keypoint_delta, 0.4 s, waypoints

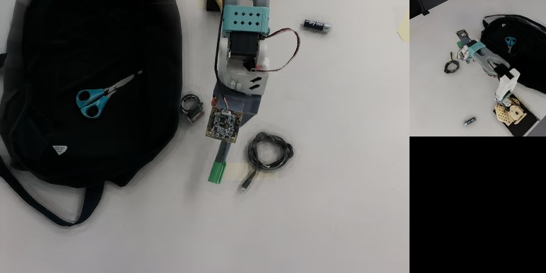R 19 474 126, -3 94 -33, 97 -5 -25, 16. Camera 534, -4 98 21, 100 4 0

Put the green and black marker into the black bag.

R436461491496496495460496491
